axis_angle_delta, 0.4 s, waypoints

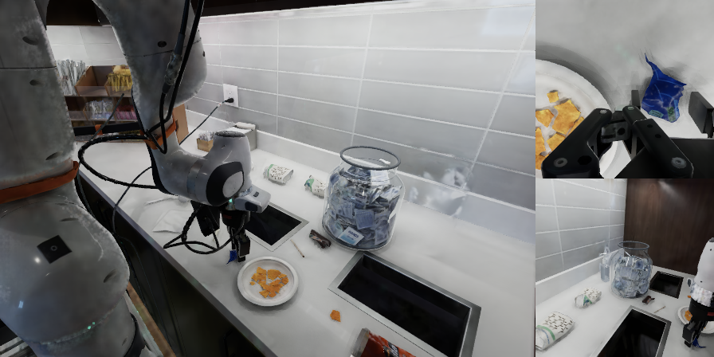R 347 103 16, -2 -1 -100, 35 94 -1, 50. Camera 26 -349 550, 61 63 -48, 72 -70 -1

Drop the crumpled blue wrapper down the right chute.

position: 0.2 -0.2 -0.7; rotation: 0.46 -0.79 -0.40 1.1; gripper: 4.5
